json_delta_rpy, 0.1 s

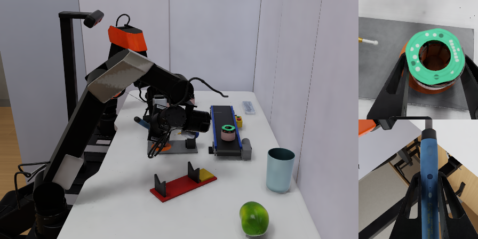R 236 -106 115, -40 75 -53, -14 -62 -77, 15. L 253 -10 31, 15 -79 -60, -98 -20 2, 44. Camera 354 -1099 573, -3 92 -40, 100 4 0

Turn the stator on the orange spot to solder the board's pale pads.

{"right": {"position": {"x": 0.0, "y": -0.1, "z": -0.4}, "rotation": {"roll": -0.2, "pitch": 0.0, "yaw": 0.0}, "grip": 0.00}, "left": {"position": {"x": -0.2, "y": -0.1, "z": 2.1}, "rotation": {"roll": 0.1, "pitch": 0.1, "yaw": 2.2}, "grip": 0.35}}
